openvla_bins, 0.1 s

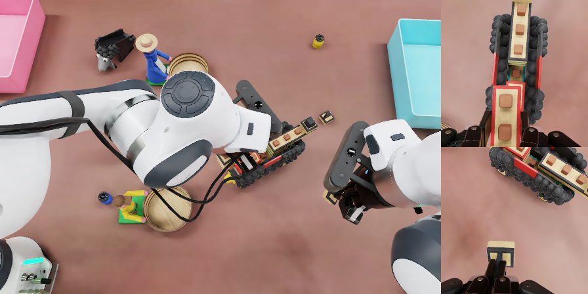R 245 96 666, -14 26 95, 48 -83 30, 6. L 46 9 753, 25 22 94, 54 78 -33, 31. Camera 896, -2 -36 -93

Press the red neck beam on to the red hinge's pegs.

128 128 128 128 128 128 1 128 129 131 128 129 129 0
